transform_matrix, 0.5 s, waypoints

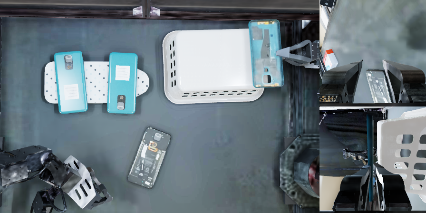R 300 -321 132, -6 100 1, -3 0 -100, 2. L -49 104 69, -52 -48 -71, 47 53 -71, 31. Camera 146 4 843, 3 -5 -100, 1 -100 5
right matrix: 0.998 -0.030 -0.060 0.300 0.060 0.005 0.998 -0.321 -0.030 -1.000 0.006 0.132; gripper: 0.002
left matrix: -0.715 0.467 -0.520 -0.049 0.697 0.532 -0.481 0.104 0.052 -0.706 -0.706 0.069; gripper: 0.031

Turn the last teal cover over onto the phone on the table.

right matrix: 0.891 -0.449 -0.066 0.271 0.077 0.005 0.997 -0.243 -0.447 -0.894 0.039 0.202; gripper: 0.000
left matrix: -0.715 0.467 -0.520 -0.049 0.697 0.531 -0.482 0.104 0.051 -0.707 -0.705 0.069; gripper: 0.032
